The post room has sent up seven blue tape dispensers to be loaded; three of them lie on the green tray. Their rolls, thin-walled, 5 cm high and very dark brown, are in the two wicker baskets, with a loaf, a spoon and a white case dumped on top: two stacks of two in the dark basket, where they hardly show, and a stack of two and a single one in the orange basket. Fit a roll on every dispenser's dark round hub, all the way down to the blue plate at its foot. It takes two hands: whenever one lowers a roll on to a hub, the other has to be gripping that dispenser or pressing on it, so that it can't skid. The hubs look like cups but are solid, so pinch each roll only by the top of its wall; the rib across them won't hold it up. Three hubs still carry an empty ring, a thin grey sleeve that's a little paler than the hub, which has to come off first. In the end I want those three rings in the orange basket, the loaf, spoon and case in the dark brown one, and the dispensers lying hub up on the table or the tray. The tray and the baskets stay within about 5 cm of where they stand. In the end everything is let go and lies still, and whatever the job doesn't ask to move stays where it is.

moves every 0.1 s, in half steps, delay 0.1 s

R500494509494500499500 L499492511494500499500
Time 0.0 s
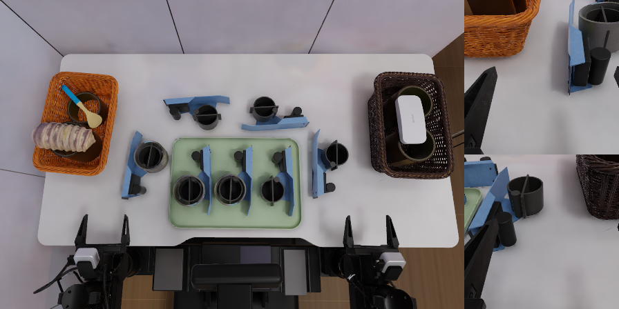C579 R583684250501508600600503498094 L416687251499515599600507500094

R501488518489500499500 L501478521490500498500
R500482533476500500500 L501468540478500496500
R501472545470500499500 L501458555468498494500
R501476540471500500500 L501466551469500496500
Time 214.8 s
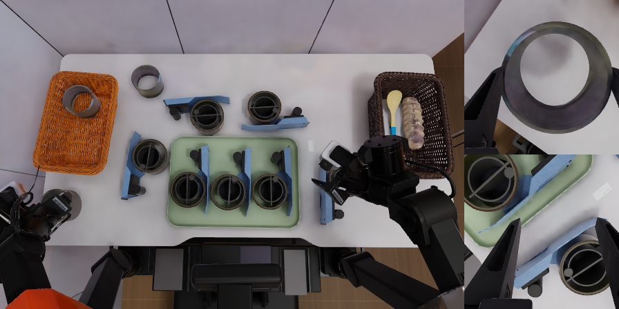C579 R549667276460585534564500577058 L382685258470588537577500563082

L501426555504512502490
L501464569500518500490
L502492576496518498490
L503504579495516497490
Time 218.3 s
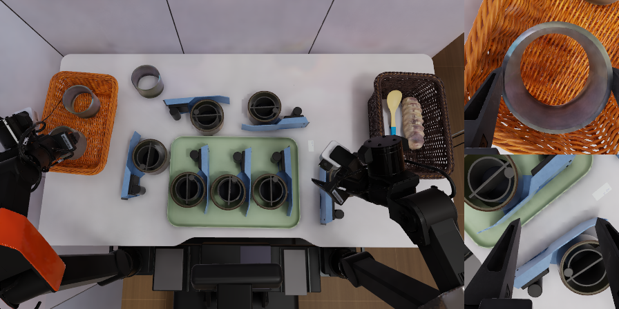C579 R549667276460585534564500577058 L383687300480586547593501538082

L501522498
L501520498
L501518498
L500518500
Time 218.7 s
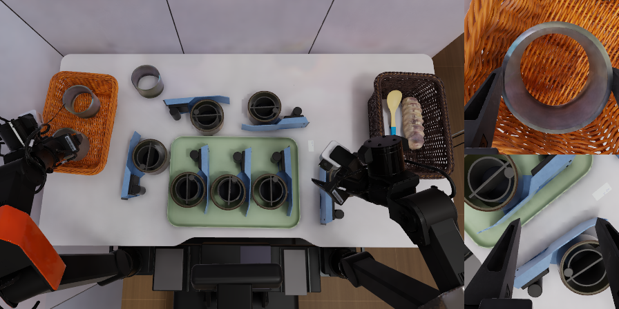C579 R549667276460585534564500577058 L383691300480586546593501538082

L500518500
L501518498
L501516498
L502510501
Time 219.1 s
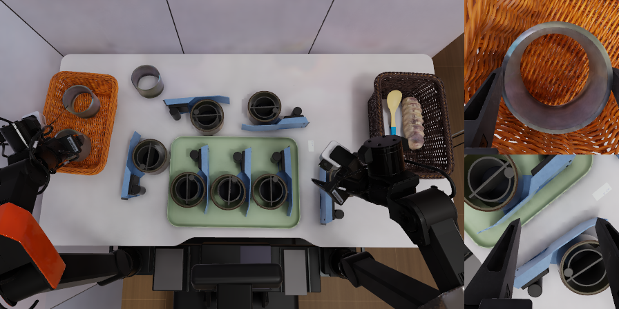C579 R549667276460585534564500577058 L383693300480586546593501538082

L502506501
hold
hold
hold
L500502500498500499514
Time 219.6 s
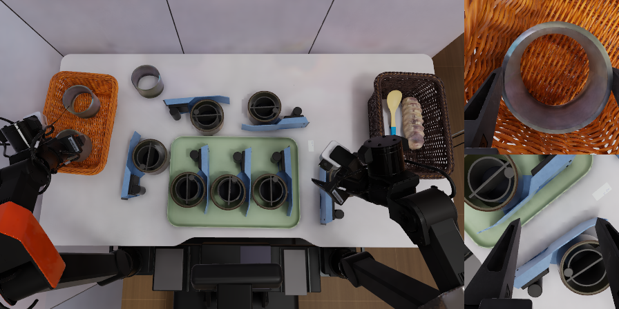C579 R549667276460585534564500577058 L383694300480586546593501538082

L500502500498500499513
L501502498498500499511
hold
hold
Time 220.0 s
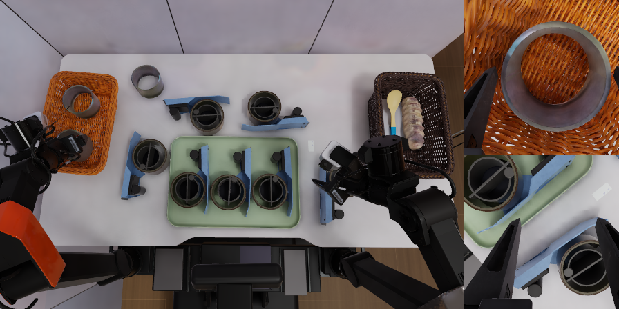C579 R549667276460585534564500577058 L383694300480587546592501538093

hold
hold
L500486500
L500472500
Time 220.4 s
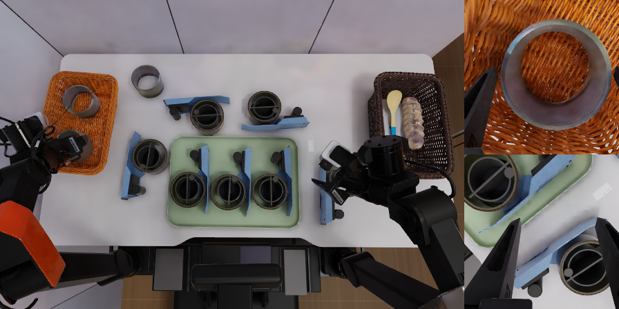C579 R549667276460585534564500577058 L383694299481587545592501538093

L498448504
L498434504
L511438518505502503500
L527450532507502503500
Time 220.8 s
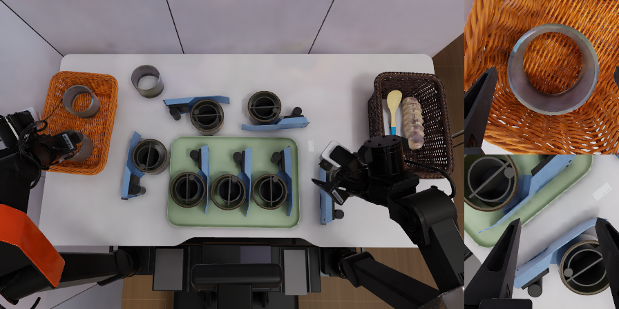C579 R549667276460585534564500577058 L383687300481588544592501538093

L545476545508506502500
L553492553508506502500
L554506556505506503500
L556510559505508503500
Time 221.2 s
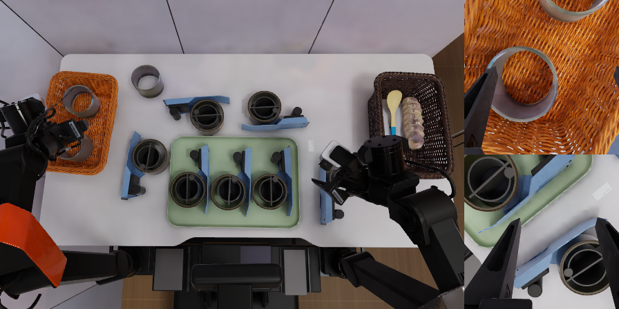C579 R549667276460585534564500577058 L391681307480585549593500537093

L555508561505508503500
L556508559505506503500
L556508559505506503500
L556508559505508503500
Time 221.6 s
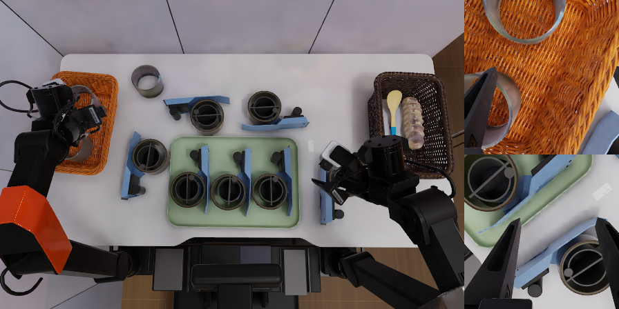C579 R549667276460585534564500577058 L401682318480583553594501534093

L555510561506508501500
L555510561506506501500
L554512558504504502500
L556512559504506502500
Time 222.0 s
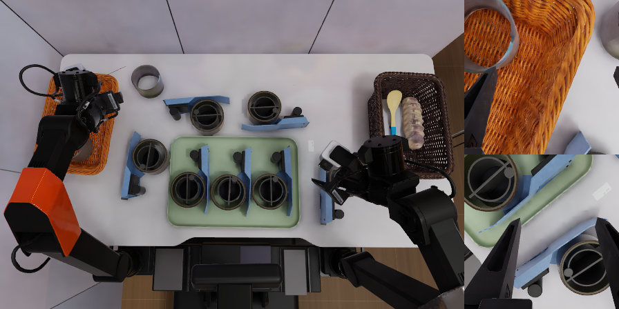C579 R549667276460585534564500577058 L411682329481580557595500531093

L557514557504506502500
L555516557504506502500
L551516552503506503500
L544516547
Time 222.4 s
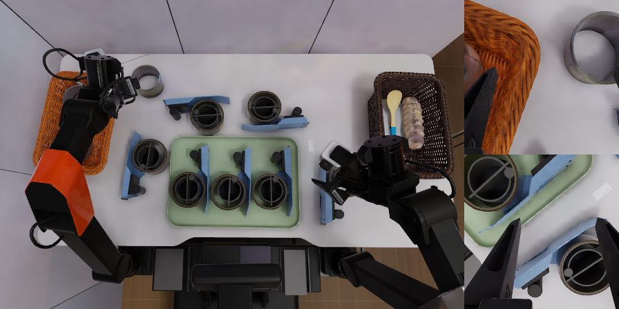C579 R549667276460585534564500577058 L421683340482577561596500528093

L538514537502504501500
L533514533
L525510527502502501500
L523506526
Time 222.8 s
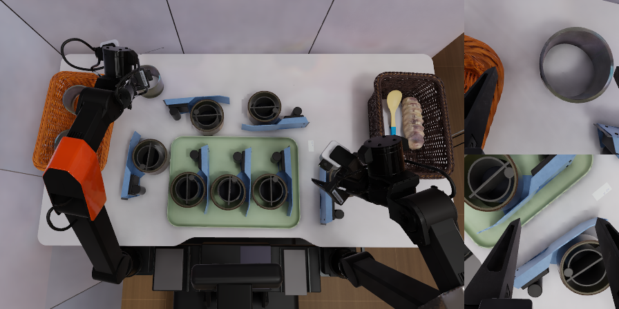C579 R549667276460585534564500577058 L428684347483576563597500526093

L518508519501502503500
L515510516
L512512512
L508512510
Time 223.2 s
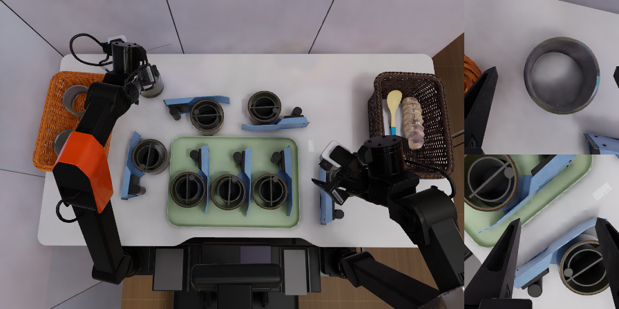C579 R549667276460585534564500577058 L431685350483575564597501525093

L506514507
L503516503
L501512503
L500514500
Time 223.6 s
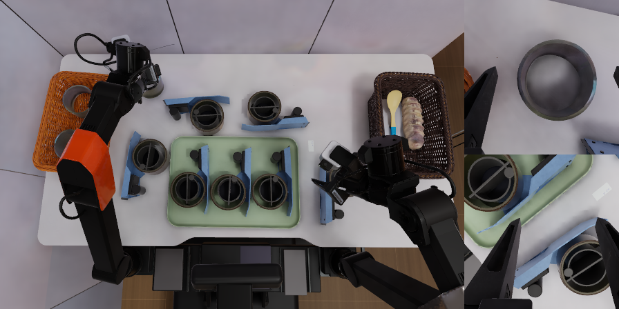C579 R549667276460585534564500577058 L432687351483575564597501525093

L499506502
hold
hold
hold
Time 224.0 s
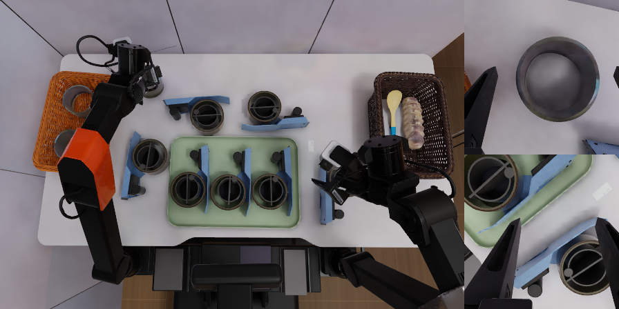C579 R549667276460585534564500577058 L432689351483575564597502525093

L502510501
L505520503
L507526499
L506526501
L504526500
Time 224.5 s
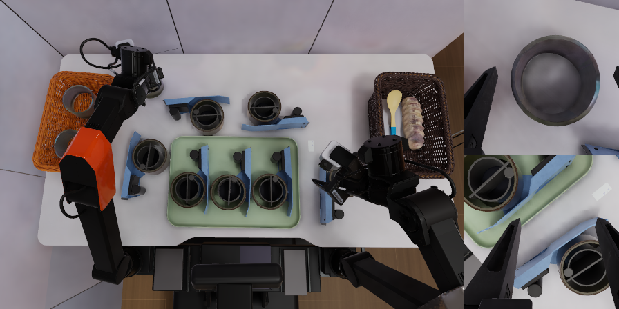C579 R549667276460585534564500577058 L432692352483575564597501525093

L503524499
L501520498
L500518500
L500518500
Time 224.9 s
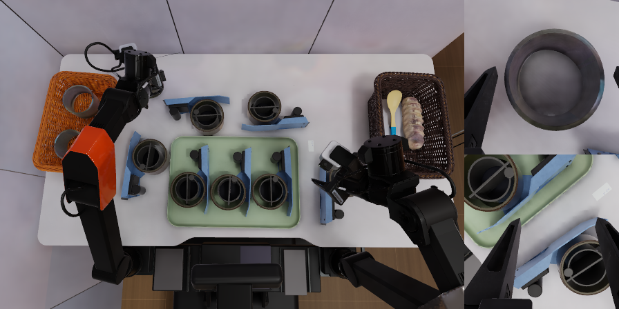C579 R549667276460585534564500577058 L433696351483575564597501525093

L500518500
L500516500
L500514500
L500510500
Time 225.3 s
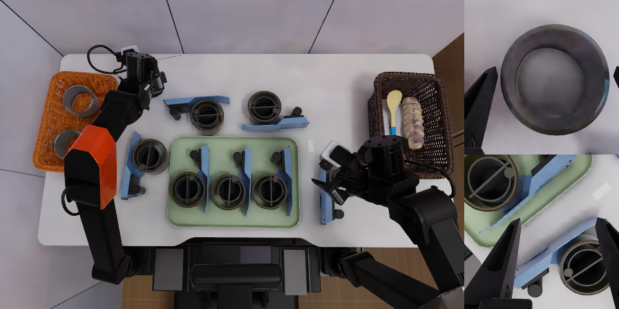C579 R549667276460585534564500577058 L433698352483575564597501525093

L500506500
hold
hold
hold
L500500500500500500460
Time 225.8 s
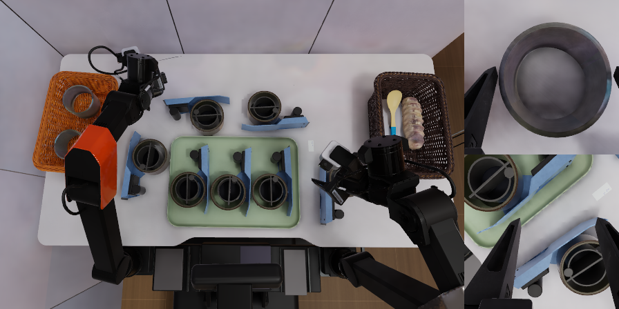C579 R549667276460585534564500577058 L433699352483575564597501525093

L500500500500500500460
L500500500501500498460
L500500500501500498460
L498500499500500500460
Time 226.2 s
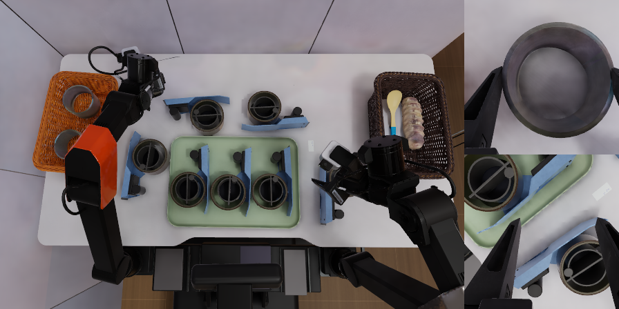C579 R549667276460585534564500577058 L433699352483575564597501525082

L501484498
L501466498
L498428499
L501396503
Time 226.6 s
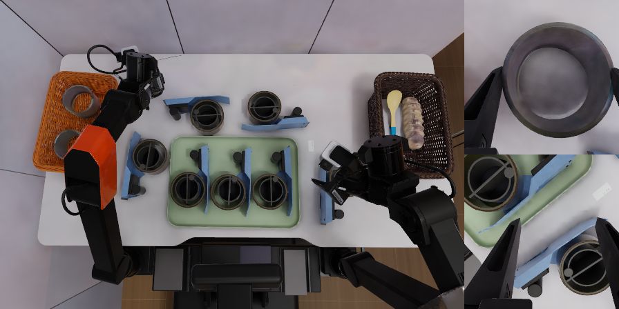C579 R549667276460585534564500577058 L433697351482576562597502525082

L492378498507500499490
L485384489
L470418470
L458446463504502500490
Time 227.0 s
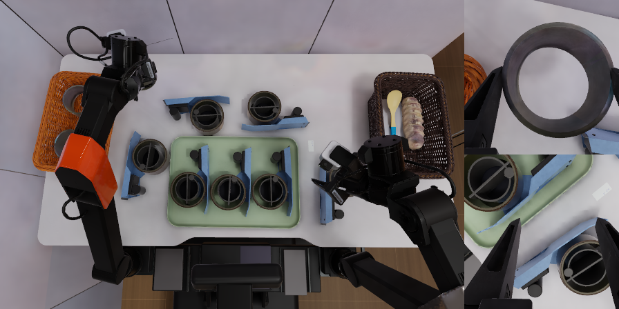C579 R549667276460585534564500577058 L432677349483575564597501524082

L444472450
L441474446
L441470442505500498490
L441472442
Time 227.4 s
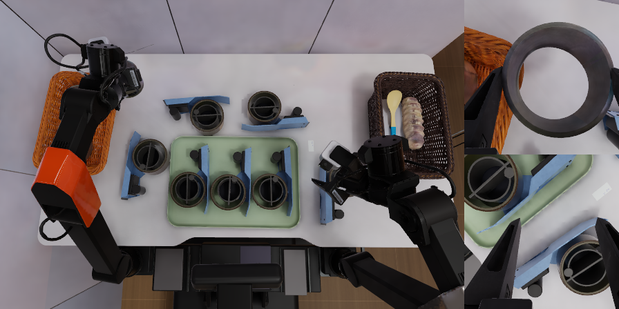C579 R549667276460585534564500577058 L423676341484576563597502522082

L441472442506500501490
L443474443506502501490
L445476443
L444476445507500499490
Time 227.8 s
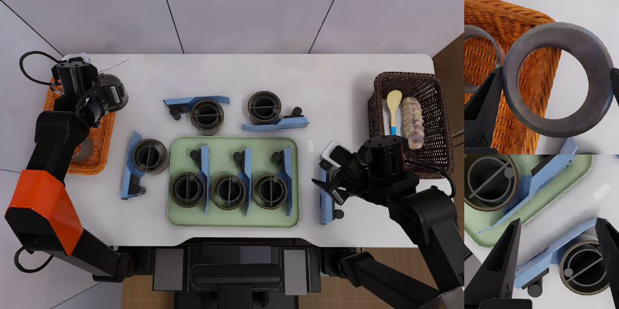C579 R549667276460585534564500577058 L413675331486576563598502520082

L449480452
L454480457
L463482465
L470484470
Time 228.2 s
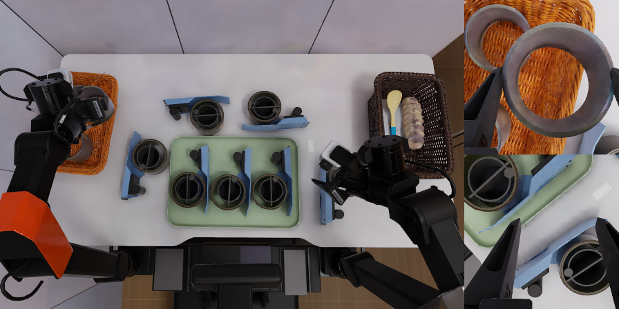C579 R549667276460585534564500577058 L405674322487576564598501520082

L476486476
L477488478502500501490
L482490483
L483492485
